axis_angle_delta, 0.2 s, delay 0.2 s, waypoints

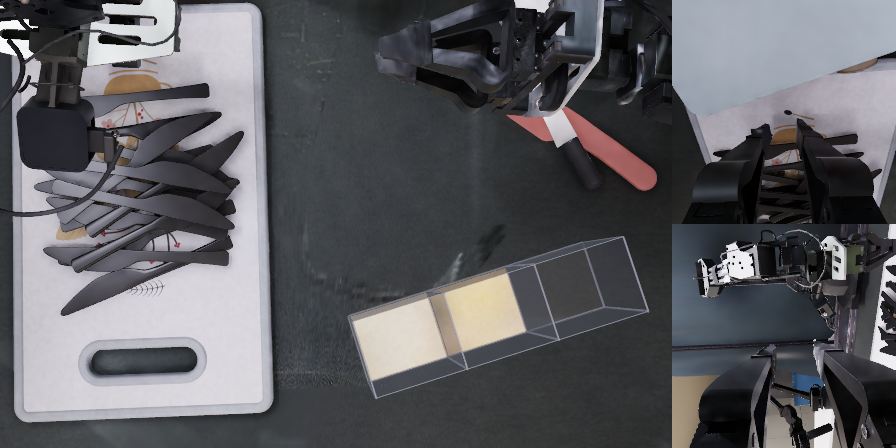R 27 -49 228, 12 99 2, -1 2 -100, 27. L 86 179 46, 1 0 -100, -3 -100 0, 20. Camera -116 -2 709, 7 -2 -100, 0 -100 2

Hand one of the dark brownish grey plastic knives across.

right position: 0.3 -0.1 -0.7; rotation: -0.92 -0.40 -0.01 1.3; gripper: 2.6
left position: 0.0 0.0 0.0; rotation: 0.55 0.12 -0.83 0.6; gripper: 2.0
